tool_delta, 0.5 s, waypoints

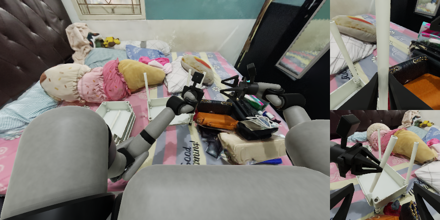R 291 316 466, -91 15 38, 39 1 92, 89. L 180 361 496, 54 26 80, 82 2 -57, 14. Base. Camera 644, 0 72 69, 100 0 0

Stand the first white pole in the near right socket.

R500500500500500500500 L487518513503506497486 B500500500
